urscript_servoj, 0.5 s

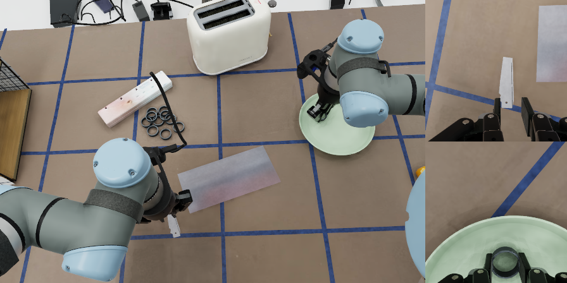R joints 86 -61 102 -134 -91 -43, 621 -284 19, 3 -2 -100, 63 -78 3, 32. L joints -108 -91 -130 -49 90 -34, 348 121 80, 0 0 -100, 29 -96 0, 26. Camera 181 -21 813, 42 4 -90, -3 -100 -6
servoj([1.5017, -1.0732, 1.7802, -2.3412, -1.5880, -0.7584]) # right
rq_move(163) # right
servoj([-1.8854, -1.5873, -2.2678, -0.8549, 1.5692, -0.5980]) # left
rq_move(180) # left

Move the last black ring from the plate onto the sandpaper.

servoj([1.5181, -1.1251, 1.7814, -2.2916, -1.5832, -0.7255]) # right
rq_move(254) # right
rq_move(179) # left
